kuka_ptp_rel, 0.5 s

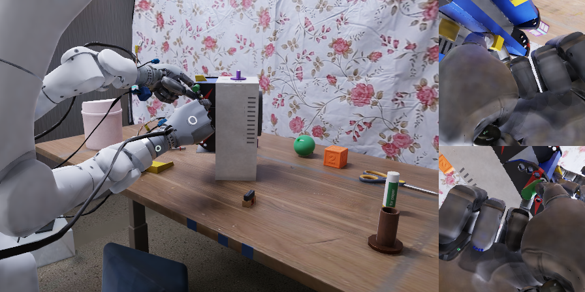R joints -84 -4 -33 -109 -50 -2 -47, 437 8 198, 79 56 -23, -61 75 -25, 8, tips -51 -160 225, -52 -175 226, -25 -142 131, -7 -151 124, 12 -154 121. L joints 64 15 35 -140 58 63 -6, 516 72 216, 51 -51 -69, 72 70 1, 8, tips -49 156 223, -50 173 224, -20 145 129, -1 149 123, 18 154 119. Camera -250 -674 394, 72 63 -28, 66 -75 0

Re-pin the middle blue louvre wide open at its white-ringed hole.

R: PTP_REL {A1 0.10, A2 -0.19, A3 -0.19, A4 -0.11, A5 0.14, A6 -0.23, A7 -0.03}
R: GRIP(0.0)
L: PTP_REL {A1 -0.01, A2 -0.01, A3 -0.02, A4 0.00, A5 0.03, A6 0.00, A7 -0.06}
L: GRIP(0.0)
